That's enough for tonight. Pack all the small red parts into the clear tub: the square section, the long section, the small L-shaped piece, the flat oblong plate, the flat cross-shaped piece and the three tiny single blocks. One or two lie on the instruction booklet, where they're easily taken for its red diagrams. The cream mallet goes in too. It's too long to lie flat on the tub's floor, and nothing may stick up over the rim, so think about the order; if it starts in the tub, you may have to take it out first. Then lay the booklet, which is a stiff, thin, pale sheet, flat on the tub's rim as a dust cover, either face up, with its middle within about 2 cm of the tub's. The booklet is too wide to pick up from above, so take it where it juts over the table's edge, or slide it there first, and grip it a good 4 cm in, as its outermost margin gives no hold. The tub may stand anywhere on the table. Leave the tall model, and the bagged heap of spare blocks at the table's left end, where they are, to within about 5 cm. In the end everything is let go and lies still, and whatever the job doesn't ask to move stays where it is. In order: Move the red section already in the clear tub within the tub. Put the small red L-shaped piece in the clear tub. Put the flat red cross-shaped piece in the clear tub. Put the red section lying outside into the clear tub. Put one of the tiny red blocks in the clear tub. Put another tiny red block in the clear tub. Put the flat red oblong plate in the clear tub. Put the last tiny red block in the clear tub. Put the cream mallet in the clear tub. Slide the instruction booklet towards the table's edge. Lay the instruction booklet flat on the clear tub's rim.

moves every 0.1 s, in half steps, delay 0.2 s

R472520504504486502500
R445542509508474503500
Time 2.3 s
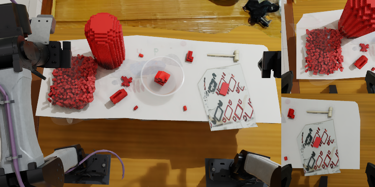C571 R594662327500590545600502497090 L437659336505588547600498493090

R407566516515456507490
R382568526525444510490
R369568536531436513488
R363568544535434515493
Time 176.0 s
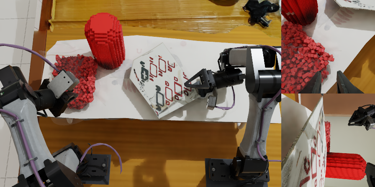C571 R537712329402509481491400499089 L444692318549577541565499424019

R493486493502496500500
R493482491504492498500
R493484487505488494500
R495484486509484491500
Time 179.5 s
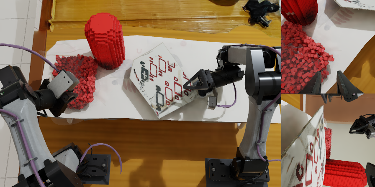C571 R536711327405514474487401494089 L444692318549577541565499424019

R581496535500532500500
R576494525500530500500
R553496513498520500500
R543494506498516500500
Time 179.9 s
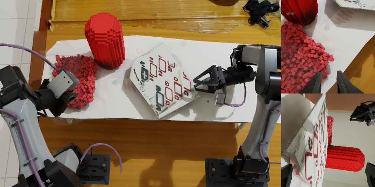C571 R547710333402514488486401495089 L444692318549577541565499424019

R536492503498512500500
R534490501498512502500
R534488501498512502500
R522490496494508503500
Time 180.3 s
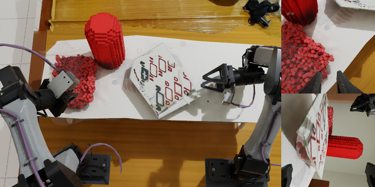C571 R554709335401515497486401496089 L444692318549577541565499424019

R516488495492506503500
R513486493490506503500
R517484492490508503500
R522482494490508503500
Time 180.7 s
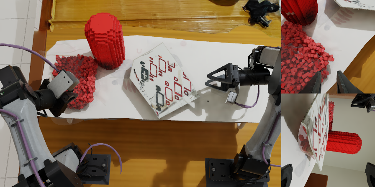C571 R557709336401515502485401493089 L444692318549577541565499424019

R520482494488508503500
R513486493488506503500
R507486491486504503500
R505488490486504503500
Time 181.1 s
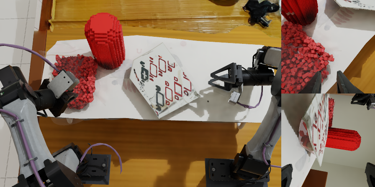C571 R560708337401515505485401493089 L444692318549577541565499424019

R503490490486502503500
R503492490486502503500
R503492492486502505500
R503492492486502505500
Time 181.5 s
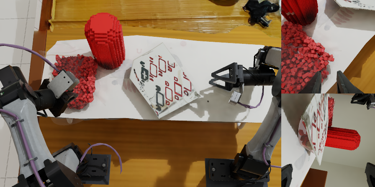C571 R560707337401515506484402492089 L444692318549577541565499424019

R503492492486502505500
R503492492484504505500
R503492492484504505500
R503492492484504505500
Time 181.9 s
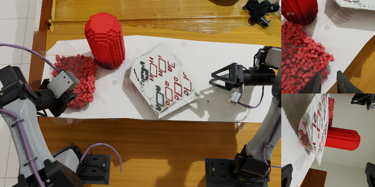C571 R560707336401515506484402491089 L444692318549577541565499424019

R503492492484504505500
R503492492484504505500
R503492492484504505500
R503492492484502505500
R501492494484502503500
R499490494486500503500
R497490494486500503500
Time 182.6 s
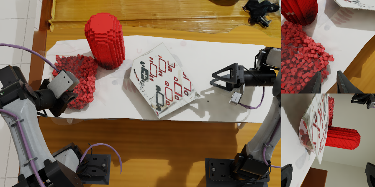C571 R561707336401515506484402492089 L444692318549577541565499424019

R497490494486500503500
R497490494486500503500
R497490494488500503500
R497490494488500503500
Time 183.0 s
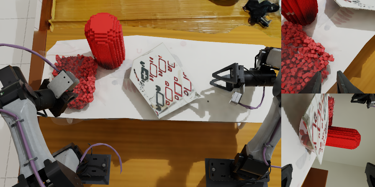C571 R561707336401515507484401493089 L444692318549577541565499424019

R497490494488500503500
R497490494488500503500
R497490494490500503500
R497490494490500503500
R497490494490500503500
R497490494490500503500
R497490494490500503500
R497490494490500503500
R497490494490500503500
R497490494490500503500
R497490494490500503500
R497490494490500503500
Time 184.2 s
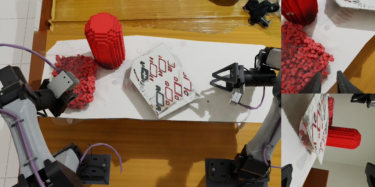C571 R561707336401515507484401494089 L444692318549577541565499424019

R497490494492500503500
R497492494492500503500
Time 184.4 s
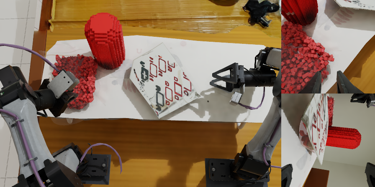C571 R561707336401515507485401495089 L444692318549577541565499424019

done
